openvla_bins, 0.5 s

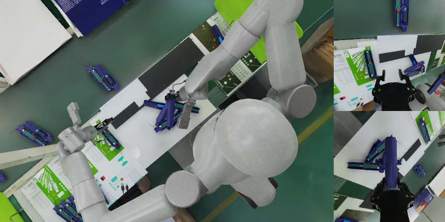R 24 -52 1113, -36 13 92, -93 -7 -35, 37. L -270 60 1138, 29 -19 94, 69 -63 -34, 45. Camera 1274, 0 -7 -100

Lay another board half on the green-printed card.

98 114 110 107 65 96 0 158 108 113 167 175 124 182
